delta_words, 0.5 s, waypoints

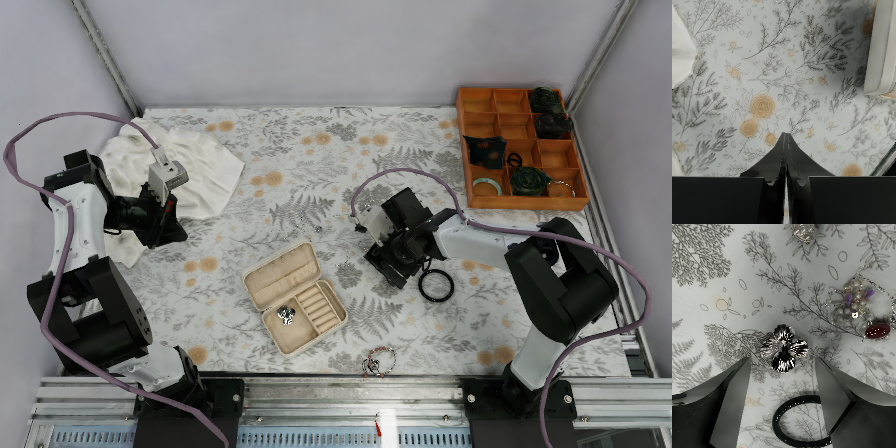R 110 948 443, -33 92 22, 59 2 81, 55. L -313 804 459, 62 70 35, 63 -18 -76, 0. Camera 971, -2 86 51, 100 2 0

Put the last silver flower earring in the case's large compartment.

R left 5 down 9 away 5 tipaway 1 ccw 1 tipleft 1 open 1 L right 0
